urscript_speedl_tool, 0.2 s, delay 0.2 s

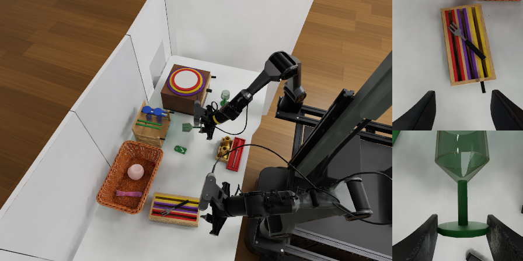R 25 1043 651, -47 87 16, 1 -17 98, 42. L 36 866 223, -52 84 15, 28 0 96, 50. Camera 1107, 0 85 52, 100 0 0

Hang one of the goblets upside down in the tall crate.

speedl(in_tool([0.034, 0.016, -0.011, -0.13, 0.02, -0.70]), a=5) # right
rq_move(255) # right
speedl(in_tool([0.000, 0.000, 0.000, 0.00, 0.00, 0.00]), a=5) # left
rq_move(126) # left
